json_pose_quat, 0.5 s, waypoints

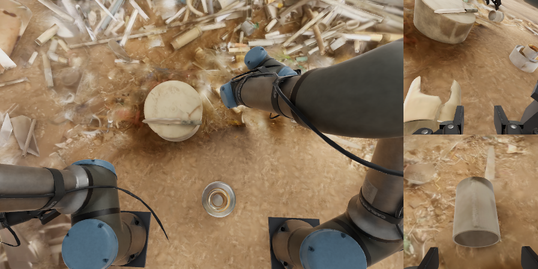R 516 -331 100, -17 -65 -74, -97 25 0, 87. L 121 472 155, 39 -80 -46, -76 -56 33, 36. Camera 82 7 906, 34 4 -94, 4 -100 -2
{"right": {"position": [0.516, -0.331, 0.100], "rotation": [0.288, 0.570, -0.737, 0.219], "gripper": 0.087}, "left": {"position": [0.121, 0.472, 0.155], "rotation": [0.353, 0.799, -0.305, 0.379], "gripper": 0.036}}

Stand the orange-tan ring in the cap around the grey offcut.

{"right": {"position": [0.516, -0.330, 0.100], "rotation": [0.285, 0.573, -0.736, 0.222], "gripper": 0.088}, "left": {"position": [0.094, 0.512, 0.106], "rotation": [0.354, 0.795, -0.274, 0.410]}}
